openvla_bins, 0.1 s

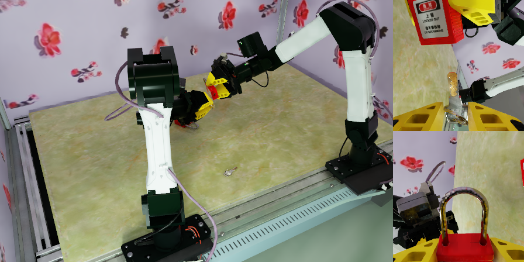R 46 -135 1125, -89 44 -9, 23 63 74, 38. L 33 -78 1047, 90 -16 42, 23 -63 -74, 20. Camera 693, 0 -81 -58

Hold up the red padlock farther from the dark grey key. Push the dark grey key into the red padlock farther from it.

129 128 126 126 125 131 0 131 127 127 127 131 126 0
